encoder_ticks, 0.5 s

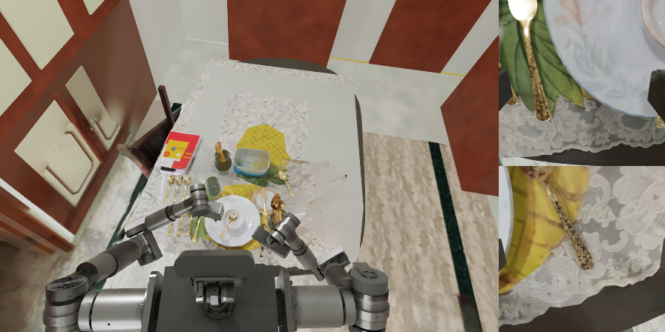R joints 130 -88 -123 -119 23 138 81, 295 -173 96, 25 0 -97, -54 -83 -14, 79. L joints -125 -100 154 -102 -29 121 -63, 410 90 118, 7 -2 -100, -26 -97 0, 69. Camera -110 -49 1316, 55 -4 -83, -2 -100 3
3523,1051,650,690,2312,3613,2970,79,621,906,3802,885,1724,3424,1327,69

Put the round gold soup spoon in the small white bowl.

3523,1051,650,690,2312,3613,2970,80,667,972,3794,752,1775,3468,1296,80
